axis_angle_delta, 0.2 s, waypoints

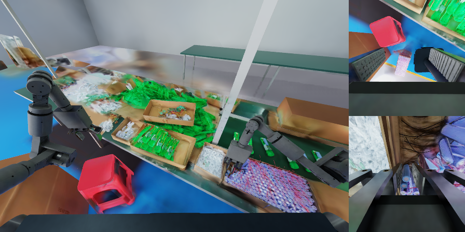R 377 -327 70, -15 7 -99, -47 -88 1, 21. L 431 417 295, 2 -2 -100, -3 -100 2, 81. Base. Camera 56 0 774, 75 0 -66, -1 -100 -1

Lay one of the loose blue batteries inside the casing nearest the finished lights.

right position: -0.4 0.2 0.0; rotation: 0.28 -0.02 0.96 0.3; gripper: 2.3
left rotation: 0.36 0.33 0.87 0.1
base: 0.0 0.0 0.0
